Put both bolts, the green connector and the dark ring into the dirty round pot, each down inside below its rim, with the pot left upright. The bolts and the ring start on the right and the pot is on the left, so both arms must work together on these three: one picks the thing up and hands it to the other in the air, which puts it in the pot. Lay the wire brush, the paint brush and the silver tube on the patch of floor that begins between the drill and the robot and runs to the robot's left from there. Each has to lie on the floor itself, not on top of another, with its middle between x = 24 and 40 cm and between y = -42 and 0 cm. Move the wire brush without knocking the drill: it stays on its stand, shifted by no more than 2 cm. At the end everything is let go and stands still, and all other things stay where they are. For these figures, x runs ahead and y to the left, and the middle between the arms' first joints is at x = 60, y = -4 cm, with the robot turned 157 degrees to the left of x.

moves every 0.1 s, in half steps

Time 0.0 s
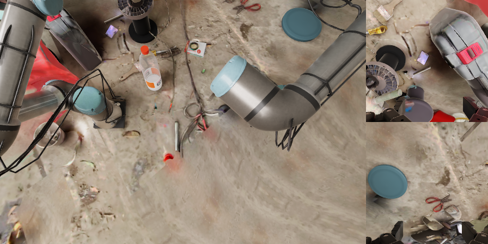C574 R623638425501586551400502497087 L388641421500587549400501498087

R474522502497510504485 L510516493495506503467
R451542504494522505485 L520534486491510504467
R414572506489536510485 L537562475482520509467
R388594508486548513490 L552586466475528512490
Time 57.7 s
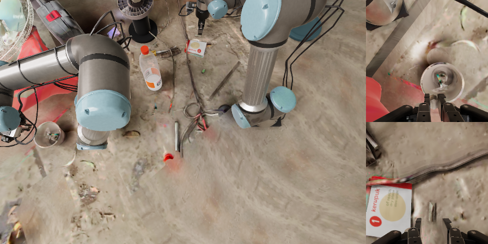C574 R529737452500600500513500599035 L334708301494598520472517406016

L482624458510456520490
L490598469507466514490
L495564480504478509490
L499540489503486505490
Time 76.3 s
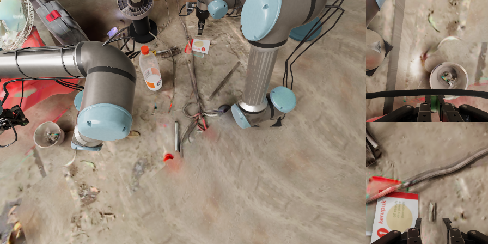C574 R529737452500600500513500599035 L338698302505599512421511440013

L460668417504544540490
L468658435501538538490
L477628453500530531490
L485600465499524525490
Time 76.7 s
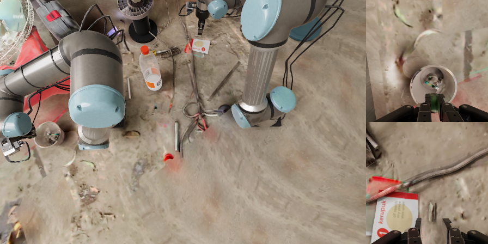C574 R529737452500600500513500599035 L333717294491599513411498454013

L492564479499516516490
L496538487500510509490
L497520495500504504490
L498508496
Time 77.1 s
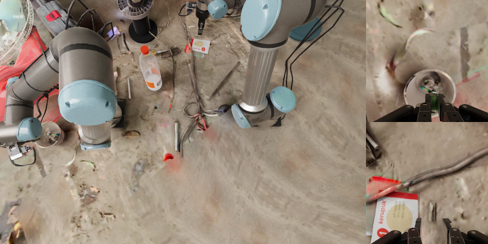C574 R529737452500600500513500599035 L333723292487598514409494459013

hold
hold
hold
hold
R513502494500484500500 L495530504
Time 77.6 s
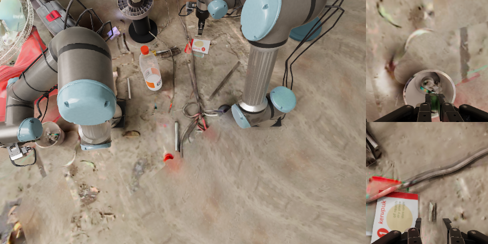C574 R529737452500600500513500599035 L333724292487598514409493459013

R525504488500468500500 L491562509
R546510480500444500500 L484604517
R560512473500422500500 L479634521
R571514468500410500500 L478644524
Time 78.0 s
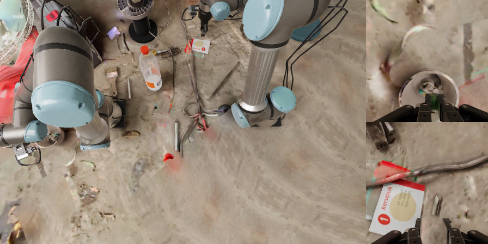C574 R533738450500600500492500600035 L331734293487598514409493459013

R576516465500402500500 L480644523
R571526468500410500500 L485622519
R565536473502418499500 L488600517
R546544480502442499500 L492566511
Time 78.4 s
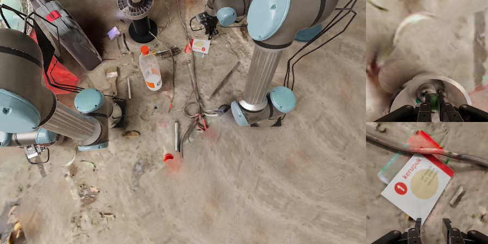C574 R542741447500600500456500590035 L328750295487598514409493459013

R530548488502462499500 L495540507
R507538488500480500500 L498522505500500500514
R492528484500490500500 L499510503500500500511
R480518481 L501506502500500500511
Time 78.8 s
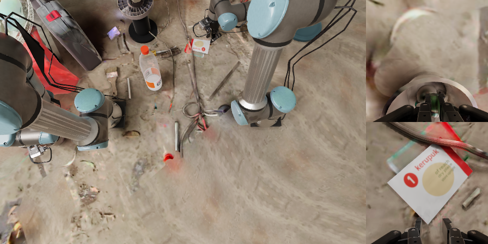C574 R544745445500600500445500584035 L328753296487598514409493459017

R472510478 L500502500500500500511
R469506477 L505470496
R469504477 L509436491
R475504481 L514390484
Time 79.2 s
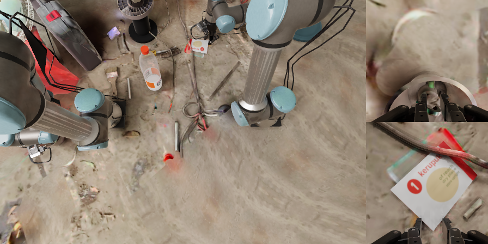C574 R540746443500600501445500583035 L329751296487598514409494459024

R482502486 L519354480
R489474496498508501494 L521346479
R491444504498516501494 L523346478
R481440520500542500494 L520372481
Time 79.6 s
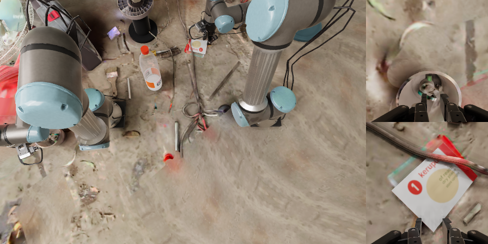C574 R539744442500600500447500585033 L330734293487598514409494459024

R469442537500568500490 L517396485
R458456547500586500500 L513430489
R452468552500600500500 L508454494
R455480549500596500500 L505474497
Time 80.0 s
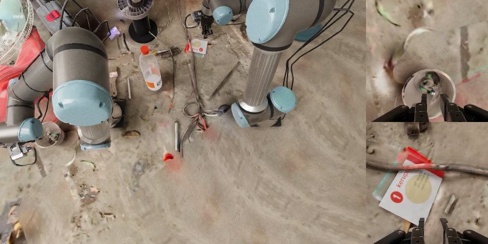C574 R534738447500600500477500597026 L332725292487598514409494459024

R458486545500588500500 L504484498
R467490536500572500500 L502490499
R474492528500556500500 L502494499
R482496518500536500500 L500496500
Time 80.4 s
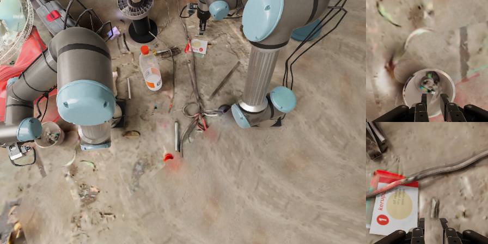C574 R530736452500600500509500600025 L332723292487598514409493459024

R487498511500522500500
R494500505500512500500
R497500504
hold
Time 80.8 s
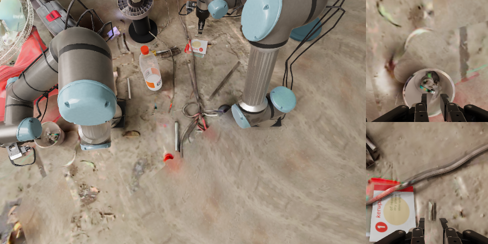C574 R529736452500600500516500599025 L332723292487598514409493459024

hold
hold
hold
hold
R499528503
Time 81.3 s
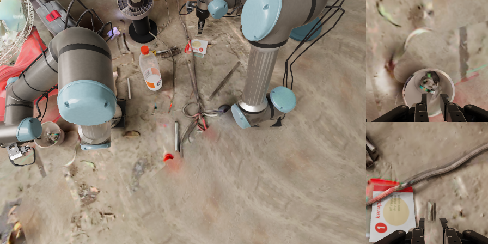C574 R529736453500600500517500599025 L332723292487598514409493459024

R501556506
R501570506
R501576502
R501558502 L508470507501490493500
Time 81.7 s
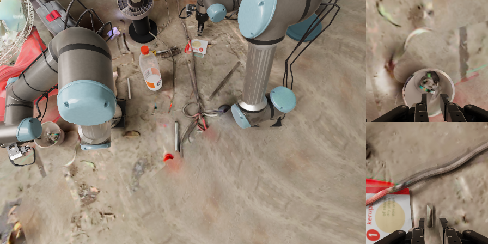C574 R529743453500600500517500599025 L332723292487598514409493459024

R502538499 L515440517499480485500
R502522499 L524390531500462473500
R502510499 L529350541500448464500
R502506499 L540326559498438459500
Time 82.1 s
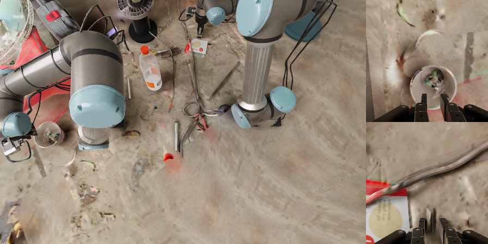C574 R529746454500600500517500599025 L334713295495599513415502447024

L549312572496432455500
R502502499500502500475 L563330601490434461500
R502500499500502500475 L575354626485440465500
R501500497500502500475 L584394653478452473500
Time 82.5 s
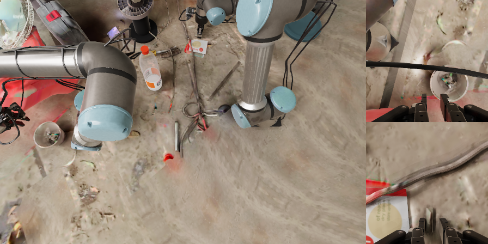C574 R529747454500600500517500599019 L341692307509599510434513426024

L590426670472462480500
R502496495500500500488 L594452679470470484500
R500494496500500500490 L595468685468474489500
R500464496500500500490 L599476685468476489500
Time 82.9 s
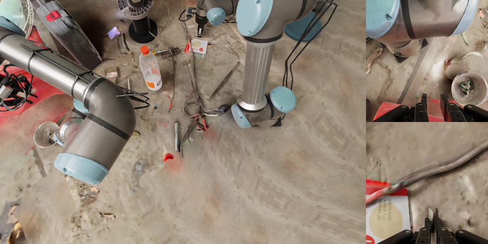C574 R529746453500600500517500598009 L351685329516599500447509416024

R500434496500500500490 L604480685469478491500
R488388479503500514490 L618486678473480491500
R475354463507500528490 L633490671478482491500
R456342428509500551490 L652498657482484491500
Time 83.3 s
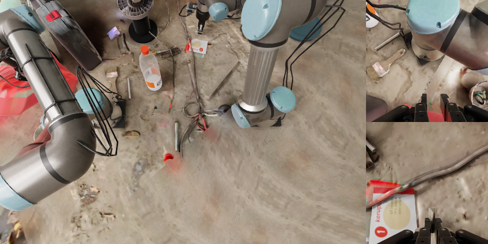C574 R528736451495600501517500598009 L364684351521597491454501411024

R440344396515500571490 L666502644488484490500
R429350372517500585490 L678506631491486491500
R420354359520502595490 L684508622495486489500
R418356351520502599490 L691504614496486491509
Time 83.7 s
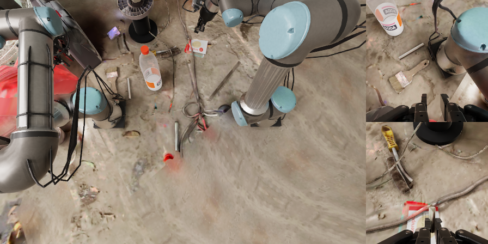C574 R520718437463593507518500598009 L384684368525596488460499408024

R416356347521500601490 L696498605497486490509
R416356347521500603490 L699490598497486490509
R416356347521500603490 L702482590497486490509
R417370367520500595490 L705476587497486490500
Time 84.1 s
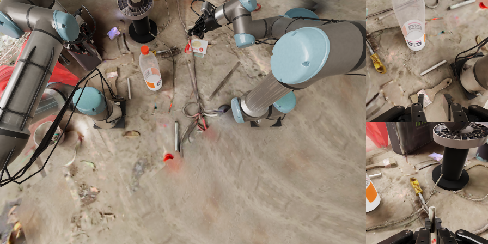C574 R509702420428568515520499598009 L408684381529595489466500406033

R421384385518500587490 L708472583497488490500
R424406413514498573490 L707468582497488490500
R427426433511498564490 L707466582499488489500
R429442455509498556490 L707466582499486489500
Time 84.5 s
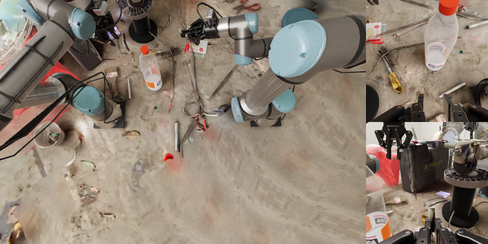C574 R500690409410540519520499598009 L432680392533594490471500404033

R427454469509498551490 L707466582499486489500
R421464485509498547490 L701466580497486490500
R418470496509498547490 L698466577497488490500
R417474503509498545490 L674470569498490492500
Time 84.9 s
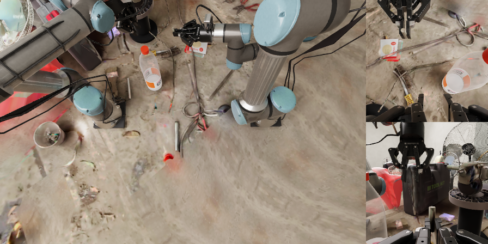C574 R491685407404520520520500598009 L456676401538592491476500403033

R419478506508498543490 L651474560498490492500
R429484506507498537490 L622480549499492494500
R440486505506500530490 L600484540499494494500
R457490503503500521490 L569488527
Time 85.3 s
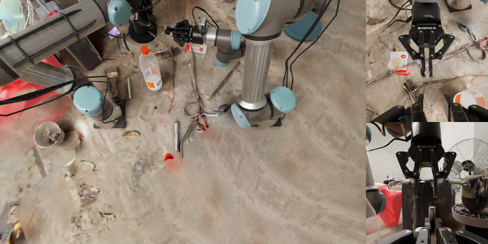C574 R482682408402505520520500598009 L472674408540591492480500402033

R472494502502500513490 L544492517
R485496501501500506490 L525494510
R492498502 L512496505
R496498502 L506496504
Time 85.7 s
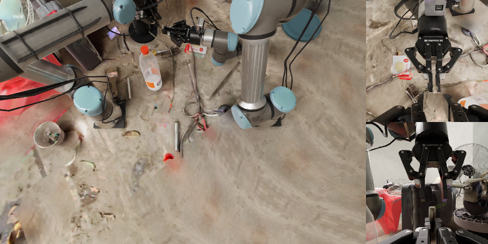C574 R480682408402501520520500598009 L476674409541591492480500402033

L503496501
hold
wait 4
L510512493
L522524489
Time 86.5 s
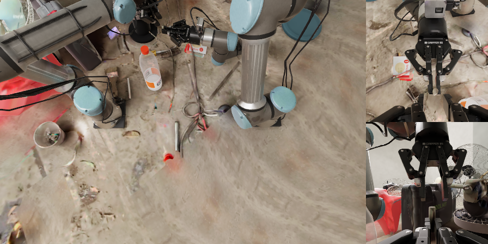C574 R479682409402501520520500598009 L477673409542591492480501402033

L530530488
L531534487
L524526490
L515518495
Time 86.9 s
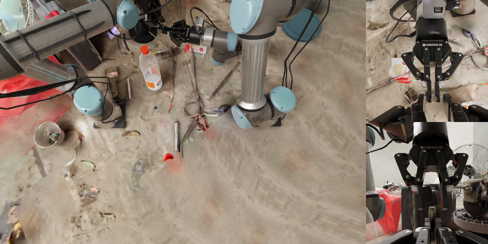C574 R479682408402501520520500598009 L480676408542591492480501402033

L508512498501500502466
L504508498501500502466
L502506499501500502466
L502504499
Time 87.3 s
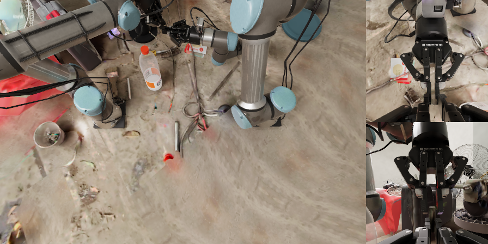C574 R480682408402501520520500598009 L481677407541591492480501402014

L500504500500500500481
L500502500500500500490
L500502500500500500490
L500502500498500501490
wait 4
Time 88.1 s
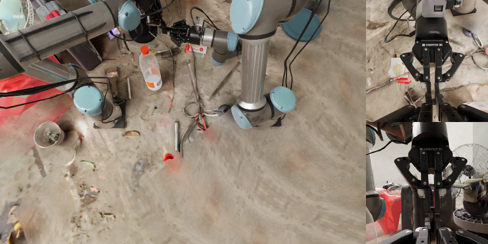C574 R480682409402501520520500598009 L481677408541591492480501402010

hold
hold
R499498498501500502525
R499498498501500502525
R499498498501500502526
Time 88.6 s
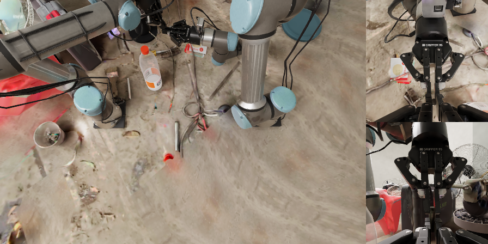C574 R480682408402500520520500598014 L481677407541591492480500402010

R499500498503500501526
R498502501500500500516
hold
hold
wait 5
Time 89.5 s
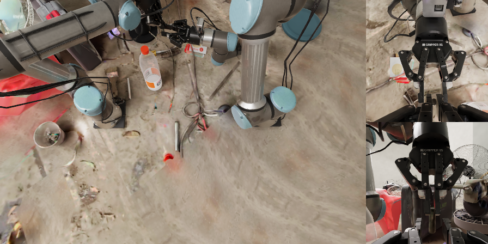C574 R480682408402500520520500598035 L481678408541591492480500402010

hold
R534502492 L469504504
R567504487501498497500 L436508507
R572518487503498483521 L387514488501502502490
R567528487505496469521 L346520468502506504490
R537540493505494455521 L320522446501510506490
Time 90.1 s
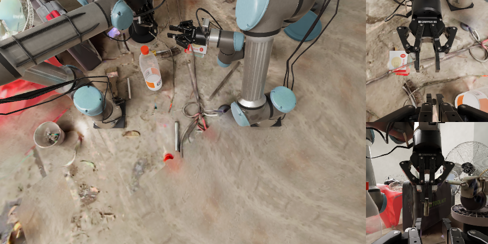C574 R487684408402506520520498598042 L469679407540591492479500402010

R512548497506492448521 L305522428502512508490
R489558501506488439507 L300522418502512508490
R477564502508488434500 L296522410503514510490
R466574503509484422500 L294522407503514510490
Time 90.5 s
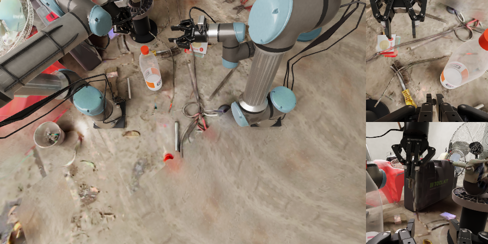C574 R486690409406529517515492599056 L445681398537593491474501403010

R462578503509482413500 L295522404501514511490
R457584503509482404500 L295522404501514511490
R455586504509480395500 L295522404501514511490
R453588505509480391500 L296520401501514511490
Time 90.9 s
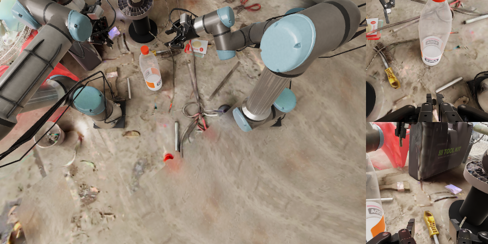C574 R481701410422562512504485599056 L420683387532594490469500405010

R454588507510480388500 L297518399501514511490
R453586508509480386500 L301512393500514509490
R452586510509480386500 L304506386500514509490
R449586514508482385500 L308498380502514508490
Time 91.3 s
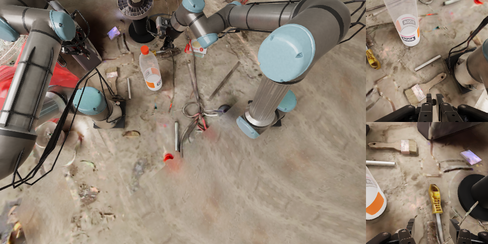C574 R475712411458590510488484598056 L396685375527595488463499407010

R445586516508484385500 L311490377503514510490
R442584522505488386500 L319490366504516509490
R438582528502490390500 L326490358507516510490
R437578535500492404500 L342496341512518510490
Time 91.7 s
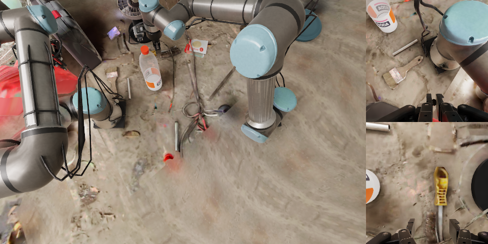C574 R468723414504599510477491597056 L373684360523597489457500410010

R440574541495496418500 L357500330516518510490
R447564537497498444500 L375506316521520512490
R454556534498498463500 L390510307526520512490
R468538525499500480500 L399512302529520513490
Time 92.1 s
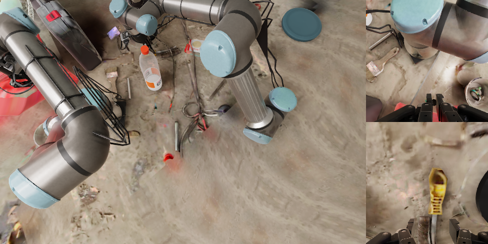C574 R462730418529595509474499597056 L358684342519598494451504413010

R478526515500500491500 L408516298530520512490
R488514508 L411530299529522515490
R494508505 L413544300530522516490
R496504502 L420582319525524523490
